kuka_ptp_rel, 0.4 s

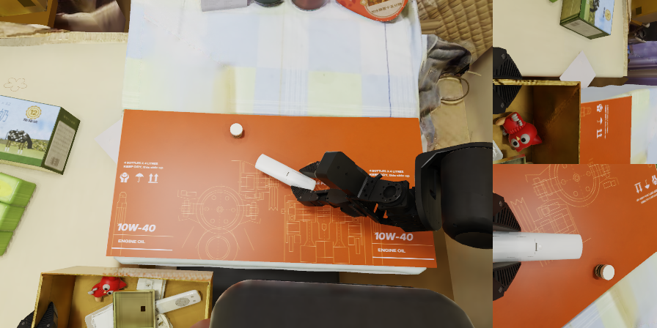R joints -34 -65 54 -145 -76 59 -18, 288 -73 80, 25 48 -84, 89 -45 1, 36. L joints 128 48 19 -114 39 -60 11, 8 430 96, 72 -3 -70, -2 -100 1, 4. Camera 155 46 776, 24 1 -97, 3 -100 0

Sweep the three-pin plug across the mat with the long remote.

R: PTP_REL {A1 -0.23, A2 -0.39, A3 -1.79, A4 4.35, A5 -1.89, A6 -1.88, A7 -0.52}
R: GRIP(0.0)
L: PTP_REL {A1 12.72, A2 -2.92, A3 11.49, A4 -10.08, A5 3.13, A6 1.50, A7 -0.97}
L: GRIP(0.0)
